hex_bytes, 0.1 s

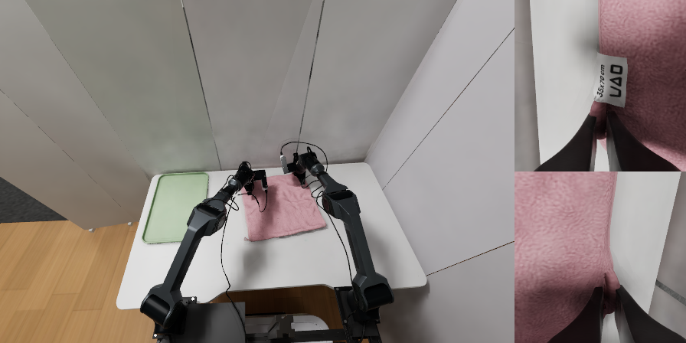R 190 892 694, -7 92 38, -18 -39 90, 9. L -59 891 649, -3 87 50, 16 49 -85, 8. Camera 911, -1 79 62, 100 1 0

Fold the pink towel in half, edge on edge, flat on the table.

8048167C8800800800FFF80A7E47D1800800800FFF
